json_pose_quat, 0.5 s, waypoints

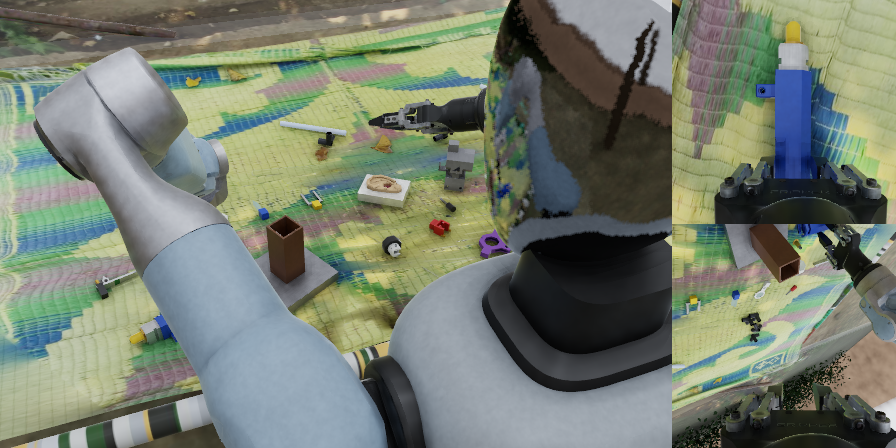R 544 -71 340, 68 62 -39, -39 75 53, 31. L 553 250 27, -1 4 -100, 96 29 0, 36. Camera -243 272 883, 71 -24 -66, -32 -95 0
{"right": {"position": [0.544, -0.071, 0.340], "rotation": [0.431, -0.052, 0.831, 0.348], "gripper": 0.031}, "left": {"position": [0.553, 0.250, 0.027], "rotation": [0.018, -0.597, -0.802, -0.014], "gripper": 0.036}}

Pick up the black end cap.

{"right": {"position": [0.544, -0.070, 0.340], "rotation": [0.430, -0.052, 0.831, 0.349], "gripper": 0.032}, "left": {"position": [0.554, 0.251, 0.021], "rotation": [0.017, -0.597, -0.802, -0.013], "gripper": 0.000}}
